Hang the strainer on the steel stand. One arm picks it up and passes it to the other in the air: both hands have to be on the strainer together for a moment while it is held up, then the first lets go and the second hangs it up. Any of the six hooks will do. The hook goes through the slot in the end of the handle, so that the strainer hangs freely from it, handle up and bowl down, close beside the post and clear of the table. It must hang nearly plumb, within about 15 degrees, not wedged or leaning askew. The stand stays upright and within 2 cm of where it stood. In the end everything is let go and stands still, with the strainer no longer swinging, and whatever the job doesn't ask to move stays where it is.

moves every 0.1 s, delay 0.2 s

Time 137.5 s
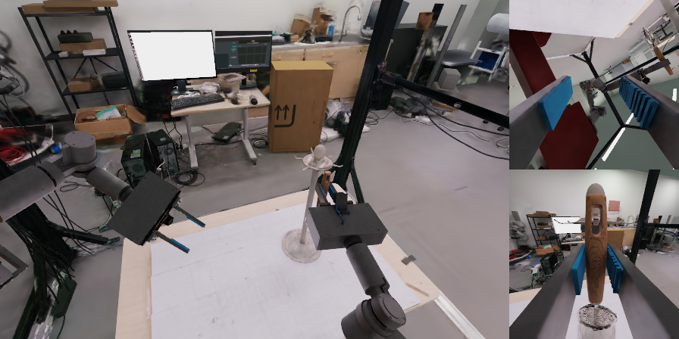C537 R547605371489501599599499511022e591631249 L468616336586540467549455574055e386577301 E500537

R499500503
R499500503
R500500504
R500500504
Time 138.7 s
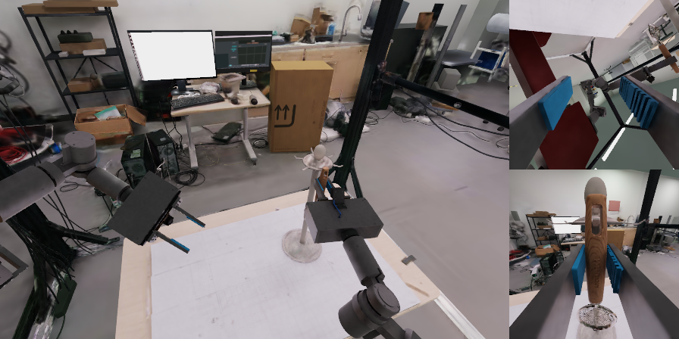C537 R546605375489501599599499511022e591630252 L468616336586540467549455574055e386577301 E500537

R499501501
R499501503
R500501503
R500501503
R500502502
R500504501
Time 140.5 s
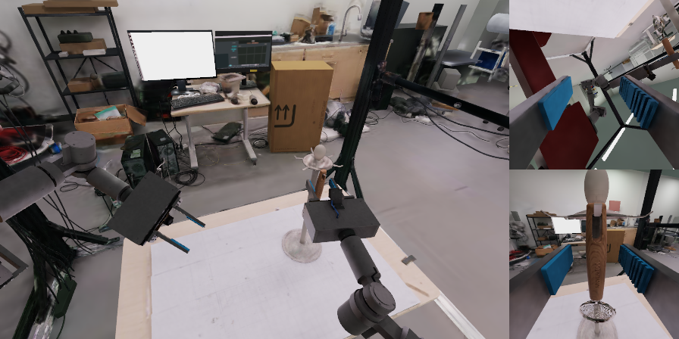C537 R546607377489501599599499511055e590630252 L468616336586540467549455574055e386577301 E500537

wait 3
R500501492e501502493
R501503472e505506475
R504504451501500499500e510508457
R506503442e512506448
R508499446500500501500e511503451
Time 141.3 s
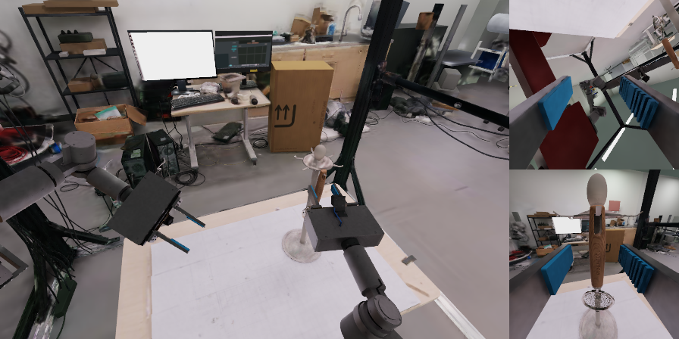C537 R546608368489500599599499511055e591631245 L468616336586540467549455574055e386577301 E500537

R507500465e508500467
R503500486e503500487
R500501497
hold
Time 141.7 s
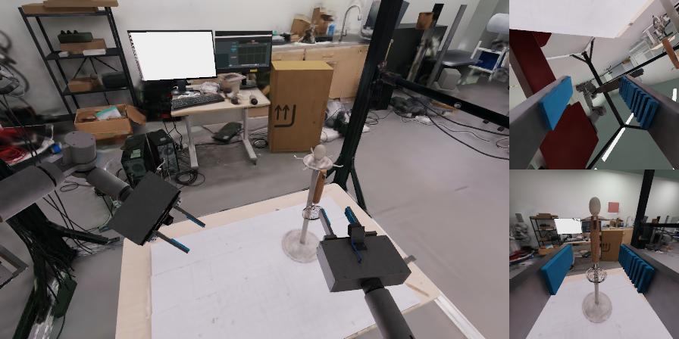C537 R549607350489500599599500511055e596632229 L468616336586540467549455574055e386577301 E500537

hold
hold
hold
hold
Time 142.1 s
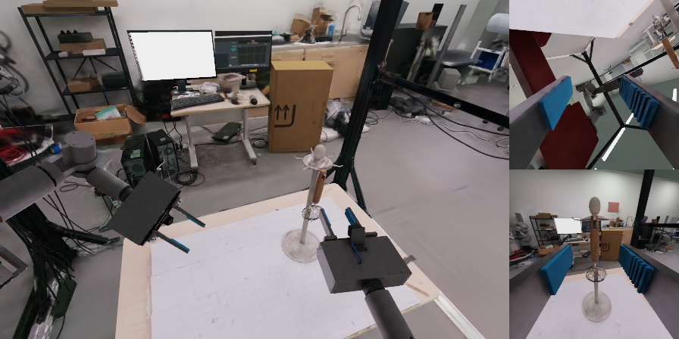C537 R549607350489500599599499511055e596632228 L468616336586540467549455574055e386577301 E500537

hold
hold
hold
hold
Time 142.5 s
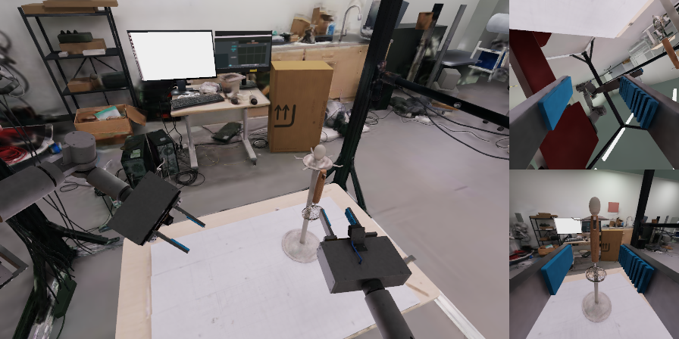C537 R549607350489500599599499511055e596632228 L468616336586540467549455574055e386577301 E500537

hold
hold
hold
hold
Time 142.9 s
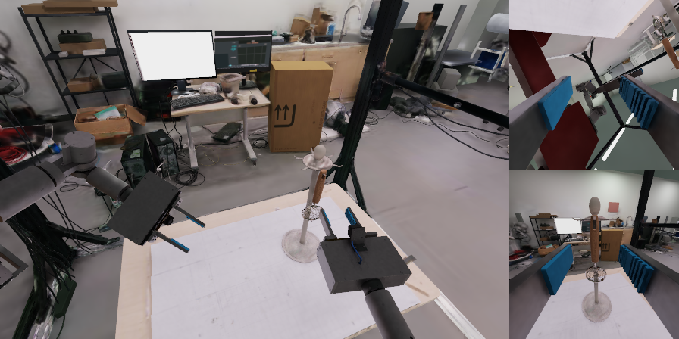C537 R549607350489500599599499511055e596632228 L468616336586540467549455574055e386577301 E500537

done
